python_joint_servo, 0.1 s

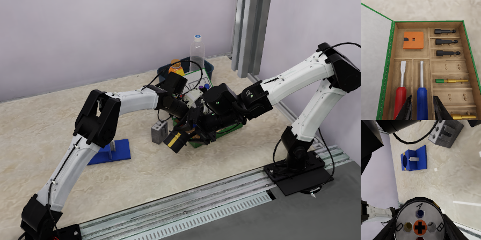R joints 77 69 41 -7 18 91, 131 -57 160, 47 69 -56, -15 -56 -81, 56. L joints -58 146 123 -25 14 15, 304 -176 49, 13 -68 -72, -98 -19 0, 26. Camera -643 245 909, 72 -27 -64, -36 -93 -1
right.servo_j([1.348, 1.211, 0.708, -0.118, 0.310, 1.590])
right.gripper.move(0.056)
left.servo_j([-1.015, 2.548, 2.150, -0.432, 0.242, 0.259])
left.gripper.move(0.026)

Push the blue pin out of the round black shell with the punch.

right.gripper.move(0.015)
left.servo_j([-1.013, 2.576, 2.130, -0.398, 0.243, 0.260])
